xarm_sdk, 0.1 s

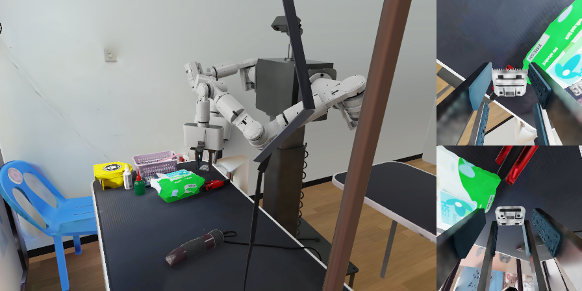R 389 19 158, 26 30 -92, -76 65 0, 58. L 417 56 139, 0 0 -100, 77 -63 0, 45. Camera 749 1150 653, -32 -88 -34, -94 34 0
right.set_servo_cartesian([389.2, 18.7, 158.0, -180.0, 23.2, -130.5])
right.set_gripper_position(521)
left.set_servo_cartesian([416.9, 55.9, 139.3, 179.8, 0.1, 50.6])
left.set_gripper_position(408)

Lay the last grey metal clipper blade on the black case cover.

right.set_servo_cartesian([391.3, 23.4, 151.9, -179.6, 23.2, -130.4])
right.set_gripper_position(516)
left.set_gripper_position(315)
